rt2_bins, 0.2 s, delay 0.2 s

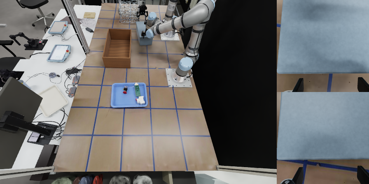R 377 -482 119, -5 31 -95, 99 14 0, 88. L 326 -122 120, 5 -31 -95, -99 -14 0, 88. Camera 468 1133 999, -4 -50 -86, -100 0 4

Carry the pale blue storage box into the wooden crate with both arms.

0 128 129 123 128 128 128 0 128 127 123 128 128 128 0
